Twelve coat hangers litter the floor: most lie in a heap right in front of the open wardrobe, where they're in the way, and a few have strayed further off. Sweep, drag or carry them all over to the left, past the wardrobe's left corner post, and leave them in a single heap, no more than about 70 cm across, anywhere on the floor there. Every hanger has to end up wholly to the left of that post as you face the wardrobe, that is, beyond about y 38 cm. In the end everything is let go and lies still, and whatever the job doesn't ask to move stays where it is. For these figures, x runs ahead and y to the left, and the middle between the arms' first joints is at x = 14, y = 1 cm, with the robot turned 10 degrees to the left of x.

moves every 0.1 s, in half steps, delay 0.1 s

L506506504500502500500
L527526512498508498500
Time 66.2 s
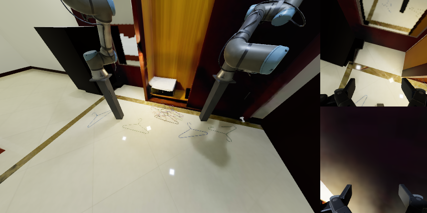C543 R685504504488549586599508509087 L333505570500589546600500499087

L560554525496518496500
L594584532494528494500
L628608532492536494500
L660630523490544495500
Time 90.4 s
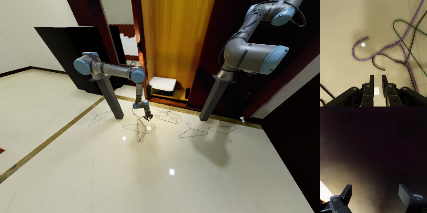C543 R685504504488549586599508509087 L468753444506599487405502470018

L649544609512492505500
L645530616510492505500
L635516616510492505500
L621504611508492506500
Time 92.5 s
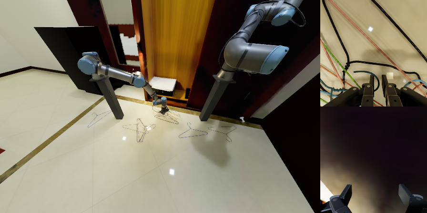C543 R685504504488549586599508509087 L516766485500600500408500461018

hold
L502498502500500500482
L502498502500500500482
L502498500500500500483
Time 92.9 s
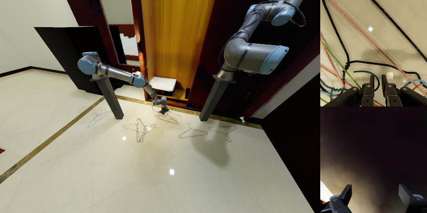C543 R685504504488549586599508509087 L516766485500600500408500461011

L502498500500500500495
L489462485500500500495
L474428469500500500495
L457406448
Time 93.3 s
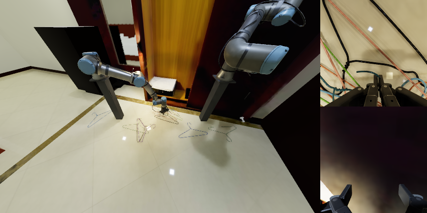C543 R685504504488549586599508509087 L515763484500600500408500461004

L450414441
L463448456
L487476481
hold
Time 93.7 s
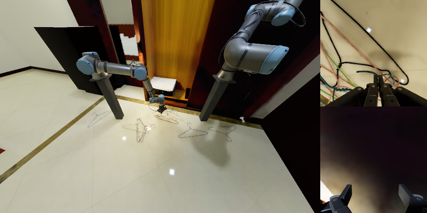C543 R685504504488549586599508509087 L508750476500600500408500461004

hold
L496504498
L496504498
L496504498
L498502498
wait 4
L489506479
L457522424500506500495
L407540351500512500495
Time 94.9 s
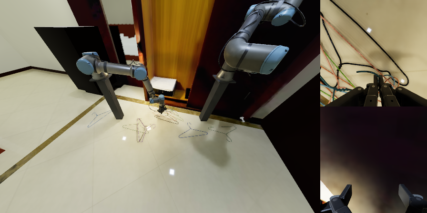C543 R685504504488549586599508509087 L507750473500600500408500461004

L349554291500520500495
L296558264500522500495
L350538343500516500495
L325532354500516502495
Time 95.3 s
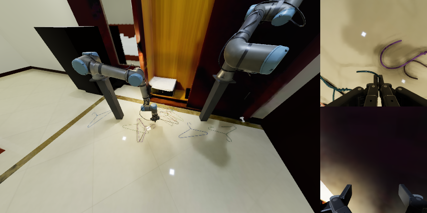C543 R685504504488549586599508509087 L480759439500600500404500472004

L289526358500520500495
L308522375500518500495
L308512407500518500495
L303504428500516500495
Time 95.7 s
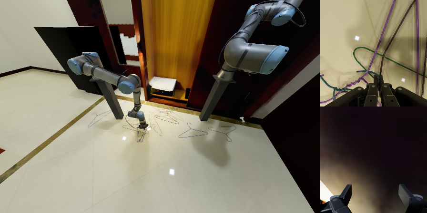C543 R685504504488549586599508509087 L448764416500600500402500482004

L247500421500522502495
L305494458500516500495
L377492481500512500495
L446496493
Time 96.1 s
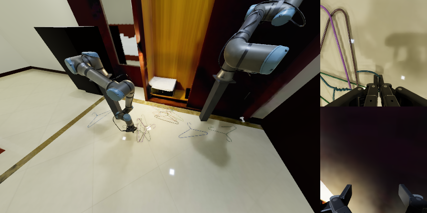C543 R685504504488549586599508509087 L411763405500600500400500493004

L486498499
hold
hold
hold
L500496500500500500514
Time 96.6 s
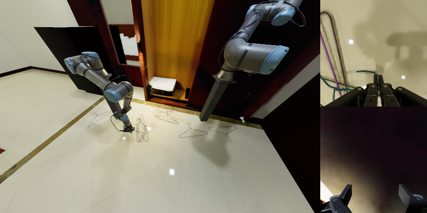C543 R685504504488549586599508509087 L407763405500600500400500494004

L500494500500500500513
L506468504500500500513
L516446507
L516452505
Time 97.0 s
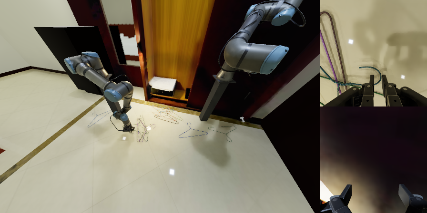C543 R685504504488549586599508509087 L407762405500600500400500494017

L512478501
L504498498
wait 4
L512500503500494500500
L535504516500476500500
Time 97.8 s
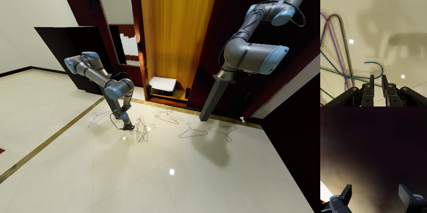C543 R685504504488549586599508509087 L408756406500600500400500494017

L568510534500450500500
L595514554500428500500
L608514570500416500500
L611514580500414500500
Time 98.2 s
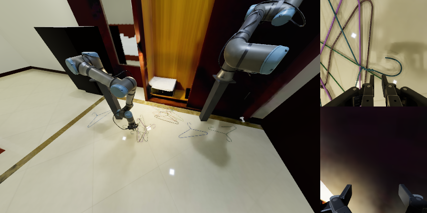C543 R685504504488549586599508509087 L420758412500600500407500464017

L601512582500418500500
L582510573500432500500
L553506551500454500500
L525504523500480500500
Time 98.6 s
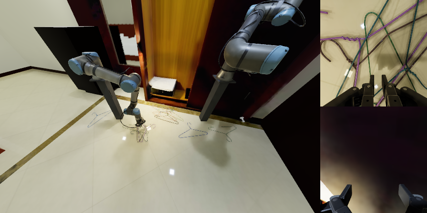C543 R685504504488549586599508509087 L437760426500600500434500425017

L506500506
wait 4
L502502500
L502504500
L502506502
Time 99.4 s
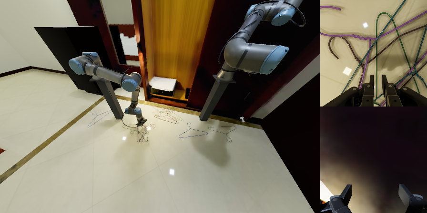C543 R685504504488549586599508509087 L439760428500600500438500422017

L496508502
L494510502
L494510500
L494506500
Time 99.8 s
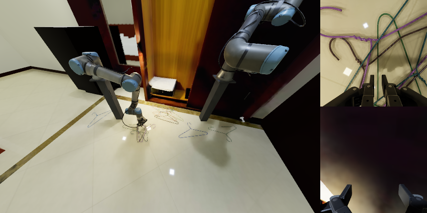C543 R685504504488549586599508509087 L440761428500600500438500422017

L494506500
L494506500
L496508500
L496508502
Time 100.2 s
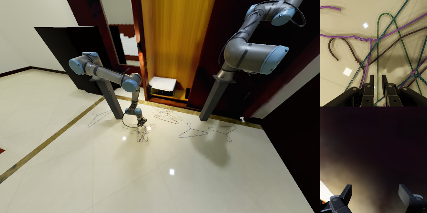C543 R685504504488549586599508509087 L440762428500600500438500422017

L496510502
L494510502
L494508500
L494506500
